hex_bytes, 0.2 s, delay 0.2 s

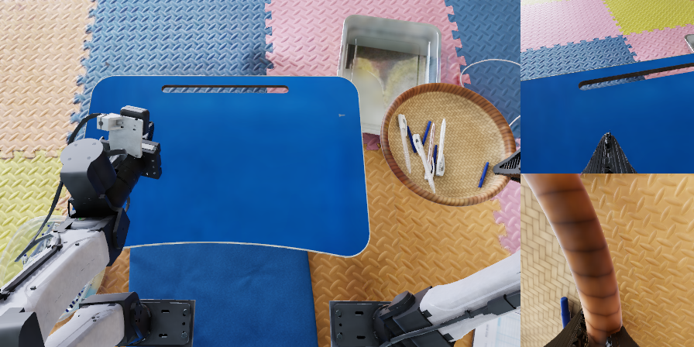R 457 672 222, -40 90 16, 81 43 -41, 11. L -212 624 290, 20 42 89, 97 3 -23, 0. Camera 722, -1 95 31, 100 1 0

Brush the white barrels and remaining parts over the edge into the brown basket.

7005C791180B7F67F4FFF800800800800800800FFF
